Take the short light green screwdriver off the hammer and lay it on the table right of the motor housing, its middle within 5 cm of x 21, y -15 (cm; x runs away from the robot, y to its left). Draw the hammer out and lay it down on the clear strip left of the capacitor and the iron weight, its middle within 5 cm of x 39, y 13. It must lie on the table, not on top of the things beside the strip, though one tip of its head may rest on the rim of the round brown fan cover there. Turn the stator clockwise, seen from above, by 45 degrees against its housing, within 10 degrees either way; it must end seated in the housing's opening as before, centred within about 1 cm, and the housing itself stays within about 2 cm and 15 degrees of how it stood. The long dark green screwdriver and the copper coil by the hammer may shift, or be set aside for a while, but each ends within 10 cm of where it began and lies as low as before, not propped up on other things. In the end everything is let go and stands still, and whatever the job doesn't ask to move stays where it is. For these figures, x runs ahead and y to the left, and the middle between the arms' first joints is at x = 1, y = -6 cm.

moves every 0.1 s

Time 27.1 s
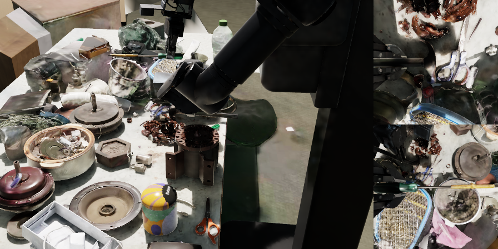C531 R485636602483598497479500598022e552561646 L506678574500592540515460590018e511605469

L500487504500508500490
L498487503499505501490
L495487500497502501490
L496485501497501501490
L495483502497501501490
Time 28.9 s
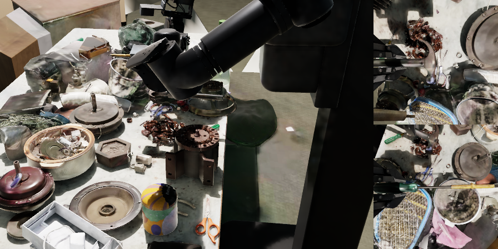C531 R485636602483598497479500598022e552561646 L488649555500596528517473595018e496589457

L473457462498496503490e486470465
L488480485e495486485
L498495496
hold
hold
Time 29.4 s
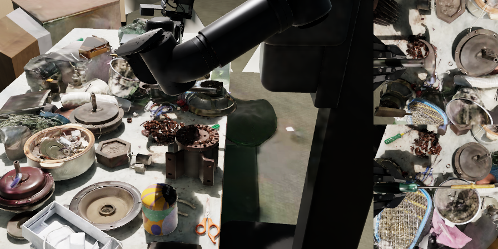C531 R485636602483598497479500598022e552561646 L484641549497596527515474595018e492582449

hold
hold
hold
L497500498e500500499
L490501493e501500495
L479501485501500500490e503501488
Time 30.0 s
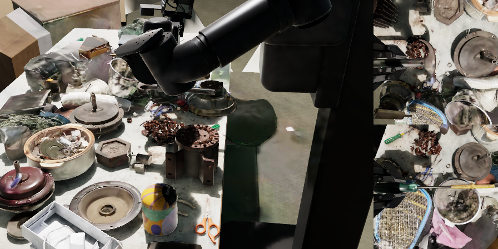C531 R485636602483598497479500598022e552561646 L481641546497596527516474595018e493582447

L470502476503499501490e506503480
L464504467503499501490e509504475
L462506457e511503473
L461506448e512502470
L464507439501498501490e514501468
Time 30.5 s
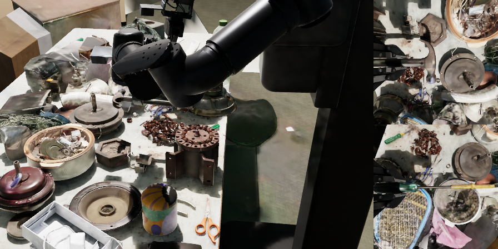C531 R485636602483598497479500598022e552561646 L464643525496595530518471594018e497582434

L469507434500498501490e516499467
L475507431499499499490e516498470
L481506433499499499490e515497474
L486505437498499499490e514497476
L493503446498499498490e512497481
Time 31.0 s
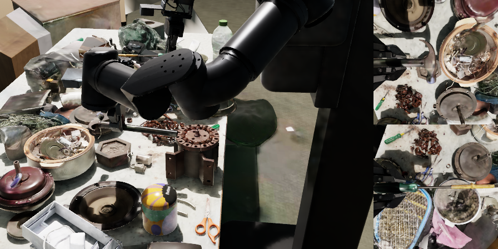C531 R485636602483598497479500598022e552561646 L454646495496596528518474595018e504581421

L496501459e510497486
L498501475e506498491
L500501490e502500497
L501501498
hold
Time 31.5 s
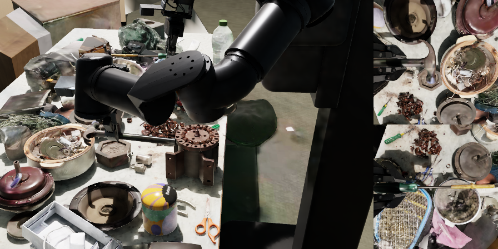C531 R485636602483598497479500598022e552561646 L453646484497596527517474595018e507581417

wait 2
L500509501e499502503
L499530503500499499490e497507508
L501553504e497512514
L505564503e498515516
L507559501499501499490e498514515
